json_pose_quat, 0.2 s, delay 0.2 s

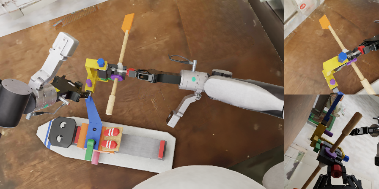R 435 -107 166, 52 85 9, -47 21 86, 23. L 462 52 191, 24 -49 -84, -87 -49 4, 0. Camera 154 5 979, 25 -12 -96, -44 -90 0
{"right": {"position": [0.435, -0.107, 0.166], "rotation": [0.383, 0.006, 0.676, 0.630], "gripper": 0.023}, "left": {"position": [0.462, 0.052, 0.191], "rotation": [0.159, 0.830, -0.481, 0.234], "gripper": 0.000}}

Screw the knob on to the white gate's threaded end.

{"right": {"position": [0.436, -0.107, 0.169], "rotation": [0.203, 0.178, 0.653, 0.708], "gripper": 0.017}}
